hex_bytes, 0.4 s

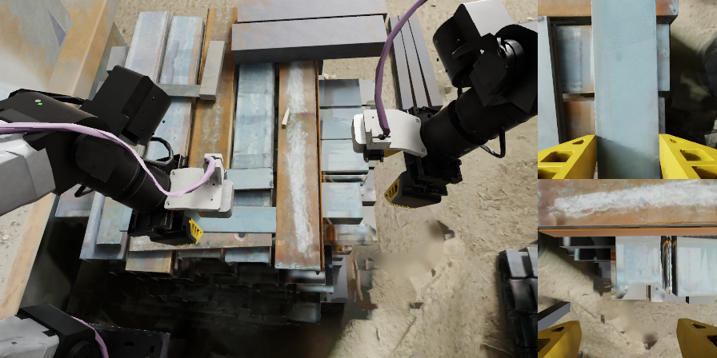R 146 454 213, -41 91 -1, 1 2 100, 61. L -131 479 160, 39 92 -6, -3 -5 -100, 39. Camera 554, -5 91 41, 100 5 0

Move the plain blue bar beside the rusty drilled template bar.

80080080080080080057A74085993A81E80E7D5FFF
